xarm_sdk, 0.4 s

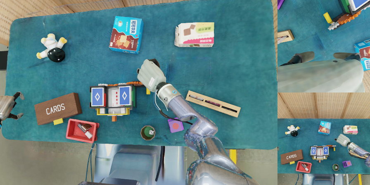R 481 -175 189, 15 -7 -99, 52 85 2, 43, tips -7 94 120, -20 138 141, -25 92 89, -46 87 89, -60 89 72. L 356 447 159, -1 -33 -94, 100 2 -2, 60, tips 30 88 124, 48 145 135, 43 85 81, 56 87 66, 71 88 55. Camera 342 -253 906, 10 19 -98, 1 -98 -19
right.set_servo_cartesian([480.9, -174.8, 189.0, 179.1, 9.7, 148.6])
right.set_gripper_position(358)
right.move_thumb(-6.8, 94.0, 119.8)
right.move_index(-19.7, 137.6, 140.5)
right.move_middle(-25.0, 91.5, 89.2)
right.move_ring(-45.8, 87.1, 88.7)
right.move_little(-59.6, 88.8, 71.6)
left.set_servo_cartesian([356.0, 447.4, 159.4, -178.9, 19.2, 91.3])
left.set_gripper_position(502)
left.move_thumb(30.2, 87.5, 124.0)
left.move_index(47.7, 145.3, 135.1)
left.move_middle(43.3, 85.2, 81.3)
left.move_ring(55.8, 87.1, 66.1)
left.move_little(71.4, 87.6, 55.4)

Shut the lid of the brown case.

finish()
